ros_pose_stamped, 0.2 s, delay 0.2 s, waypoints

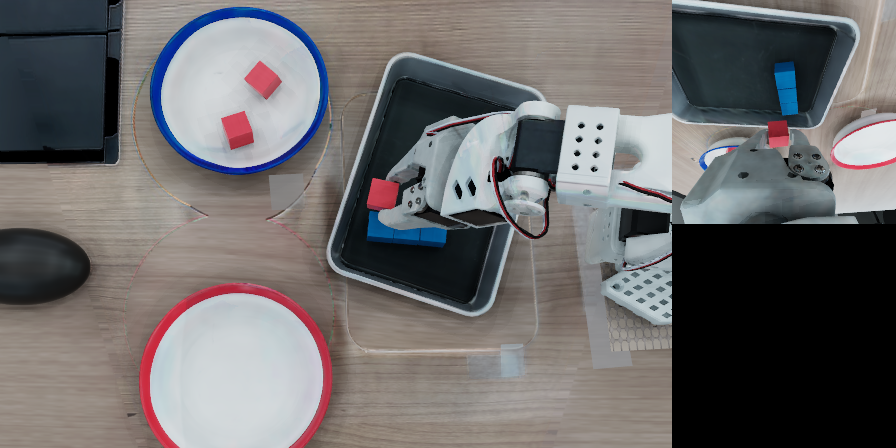R 195 -25 68, 45 -6 -89, 19 98 3, 19. Camera 234 124 666, 0 -21 -98, -100 -2 0
pose: {position: {x: 0.1949, y: -0.0247, z: 0.0679}, orientation: {x: 0.097, y: 0.967, z: -0.009, w: 0.234}}
gripper: {position: 0.0194}

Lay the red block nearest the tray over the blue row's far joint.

pose: {position: {x: 0.1832, y: -0.0116, z: 0.0593}, orientation: {x: 0.034, y: 0.968, z: -0.014, w: 0.246}}
gripper: {position: 0.0078}
